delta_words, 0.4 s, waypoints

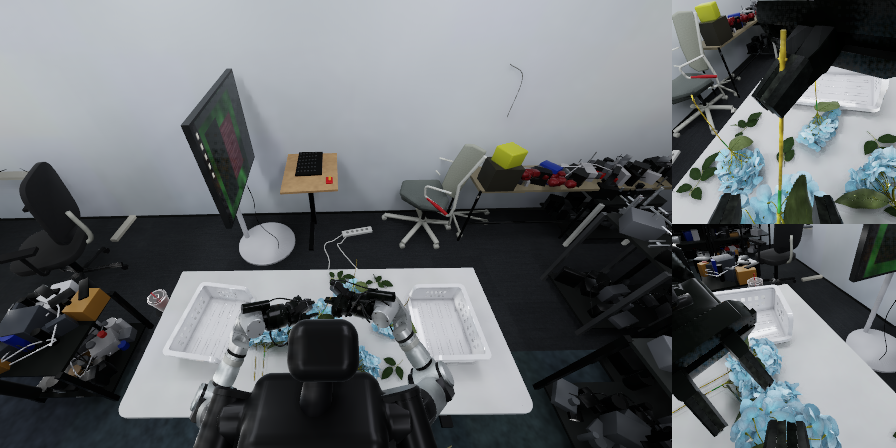R -41 969 531, -85 38 37, 40 -1 92, 0. L -106 1005 514, 84 37 39, 35 18 -92, 41. Camera 1366, -1 71 70, 100 1 0

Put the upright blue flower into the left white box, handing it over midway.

R left 1 tipaway 0 close 1 L right 53 down 18 away 21 tipaway 1 cw 1 tipleft 1 close 1
